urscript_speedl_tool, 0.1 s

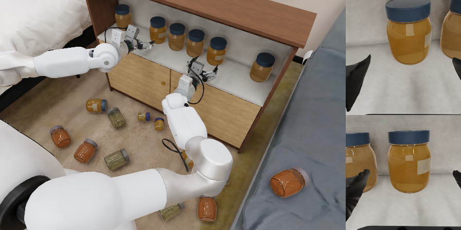R 179 670 820, 51 -5 86, 86 4 -51, 96. L -106 667 978, 48 28 83, 85 7 -52, 96. Camera 1171, 2 80 61, 100 -3 0

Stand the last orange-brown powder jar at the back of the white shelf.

speedl(in_tool([-0.009, 0.010, -0.132, -0.12, -0.42, 0.38]), a=5) # right
rq_move(0) # right
speedl(in_tool([-0.020, -0.012, -0.141, 0.04, 0.01, 0.43]), a=5) # left
rq_move(0) # left
